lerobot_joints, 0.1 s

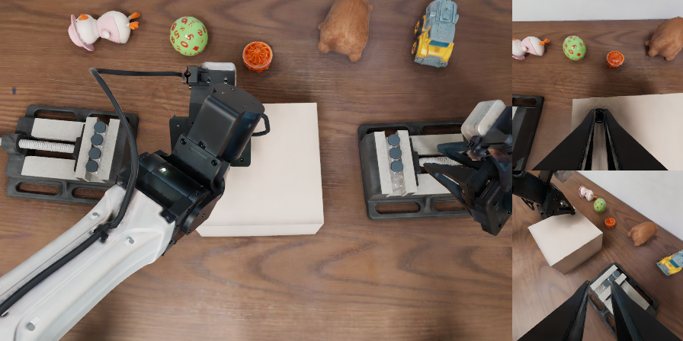R joints -17 77 57 -45 -47 -57, 313 -215 203, 49 62 -62, 78 -62 0, 27. L joints -35 98 60 -12 -21 -25, 395 62 122, 70 -1 -72, -1 -100 0, 12. Camera 151 -2 712, 27 1 -96, 3 -100 -1
{"right_j1.pos": -16.8, "right_j2.pos": 77.3, "right_j3.pos": 57.0, "right_j4.pos": -44.9, "right_j5.pos": -47.3, "right_j6.pos": -57.2, "right_grip.pos": 30, "left_j1.pos": -34.8, "left_j2.pos": 98.2, "left_j3.pos": 59.9, "left_j4.pos": -12.5, "left_j5.pos": -21.5, "left_j6.pos": -25.1, "left_grip.pos": 14}

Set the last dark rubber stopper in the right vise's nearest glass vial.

{"right_j1.pos": -16.8, "right_j2.pos": 77.3, "right_j3.pos": 57.0, "right_j4.pos": -44.9, "right_j5.pos": -47.3, "right_j6.pos": -57.2, "right_grip.pos": 30, "left_j1.pos": -34.8, "left_j2.pos": 98.2, "left_j3.pos": 59.9, "left_j4.pos": -12.5, "left_j5.pos": -21.5, "left_j6.pos": -25.1, "left_grip.pos": 5}
